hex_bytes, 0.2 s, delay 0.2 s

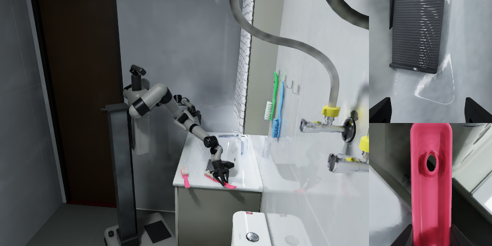R 225 838 1316, 34 83 -44, -79 0 -62, 26. L 86 691 1860, 29 83 -47, -92 38 11, 54. Base. Camera 851, 0 34 94, 100 0 0

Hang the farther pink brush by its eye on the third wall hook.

8A77F66FA800800800FFF800800800800800800638800800800
